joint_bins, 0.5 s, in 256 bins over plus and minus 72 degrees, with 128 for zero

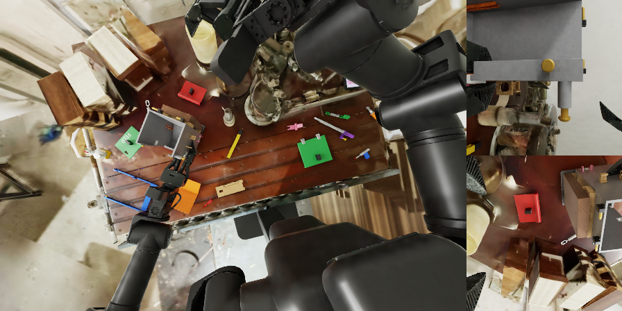R joints -81 -12 60 -85 17 18 76, 560 142 308, 31 53 -79, 57 57 60, 95. L joints 68 68 23 -118 50 -31 -11, 377 285 127, 80 -58 -16, -59 -81 -1, 8. Camera 288 136 700, 1 1 -100, -25 -97 -1

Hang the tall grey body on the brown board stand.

128 128 128 128 128 128 128 255 127 128 126 129 128 127 128 0
